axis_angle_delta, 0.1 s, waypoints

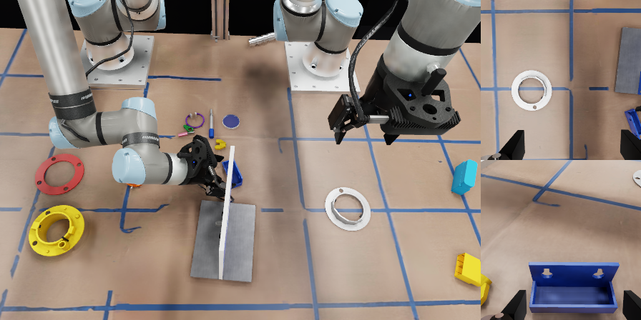R 446 31 24, -28 72 -63, 93 37 0, 88. L 549 264 354, 7 0 -100, 0 -100 0, 88. Camera 850 11 814, -49 6 -87, 2 100 6

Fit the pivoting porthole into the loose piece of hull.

right position: -0.3 0.7 -0.7; rotation: -0.82 -0.54 -0.19 0.4
